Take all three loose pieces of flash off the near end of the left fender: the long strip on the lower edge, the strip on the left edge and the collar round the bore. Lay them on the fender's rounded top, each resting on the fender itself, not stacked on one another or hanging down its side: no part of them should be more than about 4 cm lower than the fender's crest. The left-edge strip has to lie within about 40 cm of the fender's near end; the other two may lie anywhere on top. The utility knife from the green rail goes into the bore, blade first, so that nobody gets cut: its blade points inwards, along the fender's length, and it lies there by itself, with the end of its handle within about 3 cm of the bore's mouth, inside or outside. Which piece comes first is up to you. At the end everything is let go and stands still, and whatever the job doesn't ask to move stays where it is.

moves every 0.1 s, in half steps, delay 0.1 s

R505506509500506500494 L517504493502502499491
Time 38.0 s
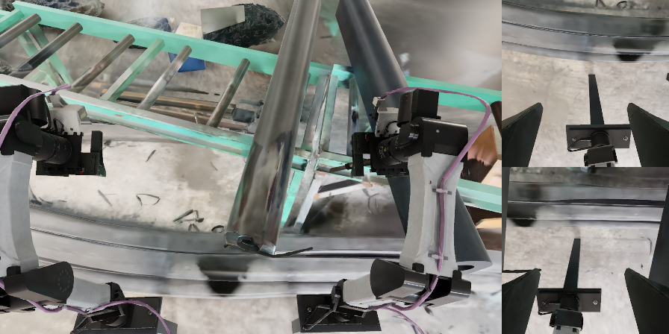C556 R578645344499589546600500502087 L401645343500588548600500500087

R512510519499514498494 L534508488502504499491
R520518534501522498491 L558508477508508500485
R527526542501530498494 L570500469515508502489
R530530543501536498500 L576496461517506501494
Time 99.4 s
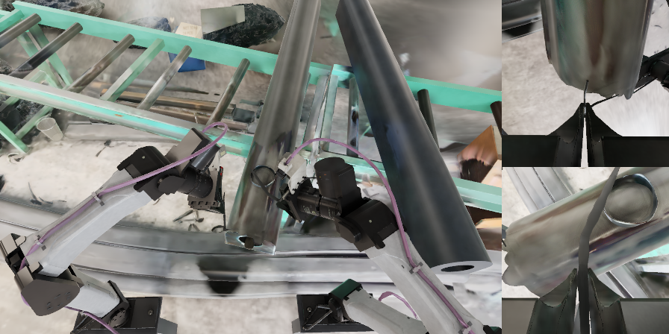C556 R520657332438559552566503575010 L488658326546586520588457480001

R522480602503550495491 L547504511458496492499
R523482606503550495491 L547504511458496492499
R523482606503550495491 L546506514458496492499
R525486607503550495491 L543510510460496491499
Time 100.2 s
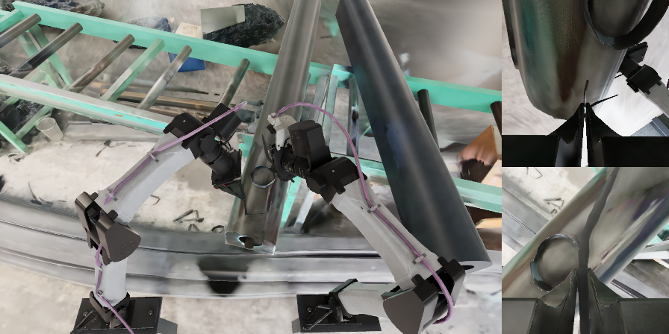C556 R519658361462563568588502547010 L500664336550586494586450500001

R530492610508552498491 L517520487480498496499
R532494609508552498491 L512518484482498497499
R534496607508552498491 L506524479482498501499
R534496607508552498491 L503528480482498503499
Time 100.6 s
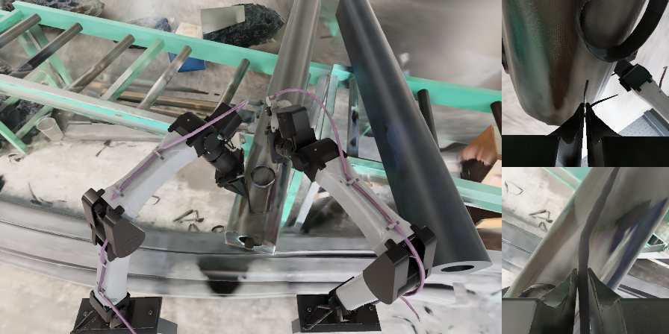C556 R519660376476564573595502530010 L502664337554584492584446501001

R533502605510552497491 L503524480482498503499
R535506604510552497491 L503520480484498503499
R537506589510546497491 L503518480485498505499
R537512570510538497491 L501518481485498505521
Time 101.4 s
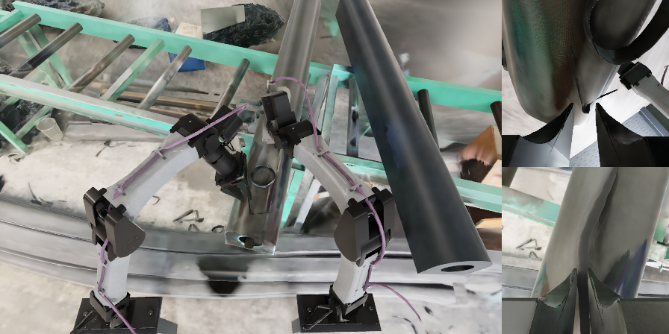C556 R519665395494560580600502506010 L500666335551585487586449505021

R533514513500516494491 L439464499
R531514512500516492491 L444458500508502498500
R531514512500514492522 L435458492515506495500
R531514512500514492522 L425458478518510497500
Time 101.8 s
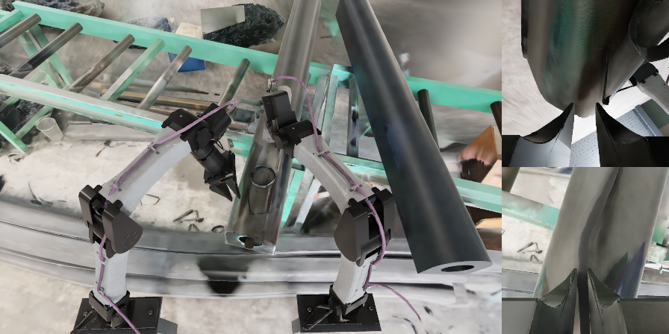C556 R520665396495560580600503505013 L492666337549586486587452509021

R528514510500514492517 L420462476518510499500
R525482505500512494500 L432470481516510499500
R518450497501508496500 L449480482513508500500
R508418498506506500500 L459486481511508501500
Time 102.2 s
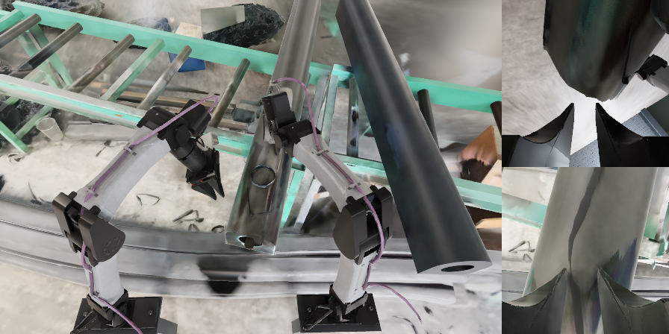C556 R523666395501563577600498500031 L482662336550586489587451505021

R503416503509504503500 L468486482509506502500
R508438493509502503500 L476482484511506501500
R514464483 L483480484508504500500
R519474473 L487482485508504500500
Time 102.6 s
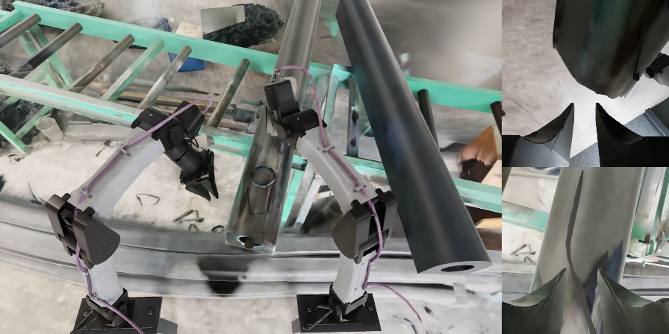C556 R524657395501561579600499499031 L479663335549587490587451503021

R524470470 L487482485506504500500
R524462468 L487482485506504500500
R522458468 L488482487506502500500
R518462470 L491484490506502500500
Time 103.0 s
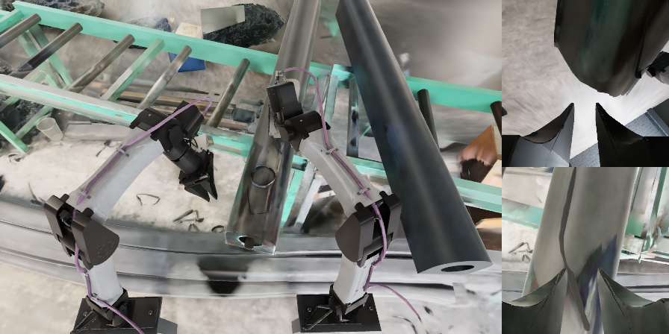C556 R526656392502561579600499498031 L478662334549587490587451501021

R517468472 L494490493
R519472472 L497498497
R515474475
R512474478
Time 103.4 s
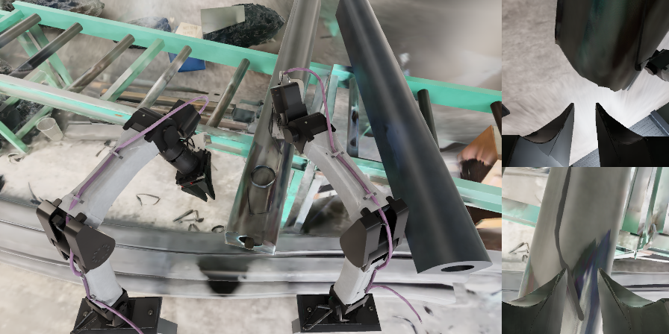C556 R528655390503561579600499497031 L477661334549587492587451500021

R508474483
R508476483
R508478483
R508476483
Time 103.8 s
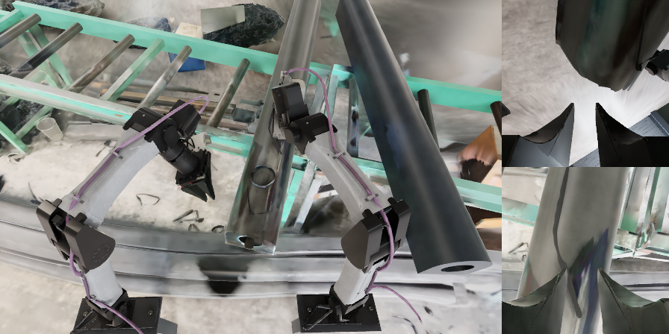C556 R528655390503561579600499497031 L477661334548587492587451500021

R505478488
R502486493
hold
R498506499
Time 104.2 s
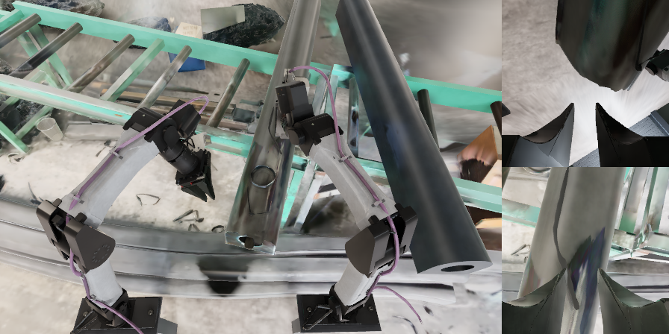C556 R529651388501559581600500498031 L477661334548587492587451500021

R500506500
hold
hold
hold
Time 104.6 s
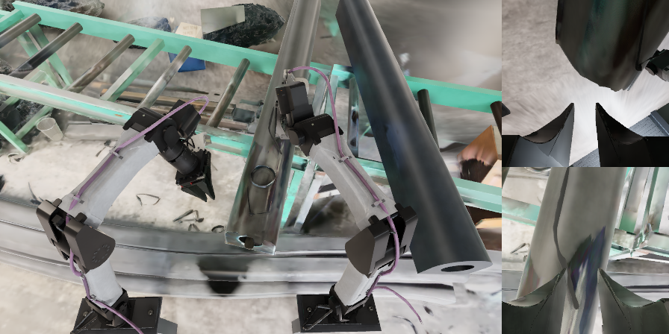C556 R529651388501559580600500499031 L477661334548587492587451500021

hold
hold
hold
hold
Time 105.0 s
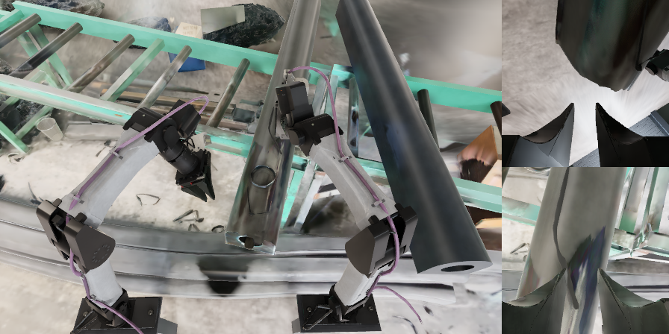C556 R529652388501559580600500499031 L477661334548587492587451500021

hold
hold
hold
hold
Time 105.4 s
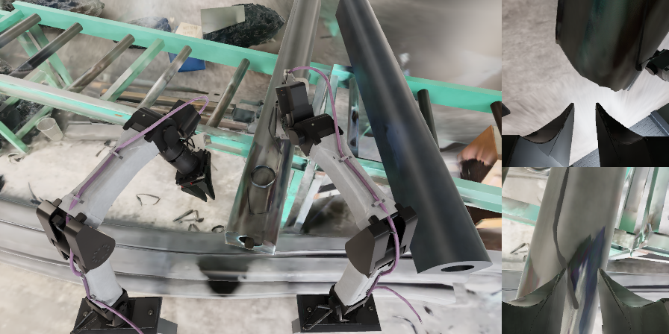C556 R529652388501559580600500499031 L477661334548587492587451500021

hold
hold
hold
hold
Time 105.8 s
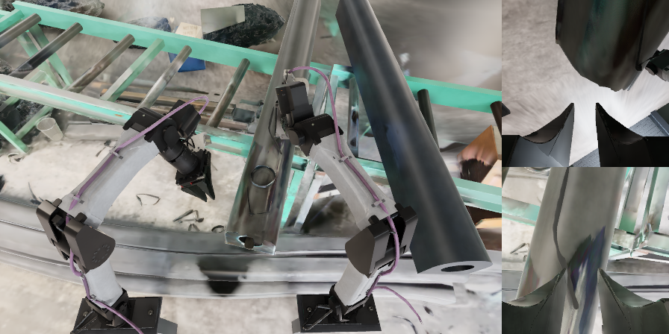C556 R529652388501559580600500499031 L477661334548587492587451500021

done
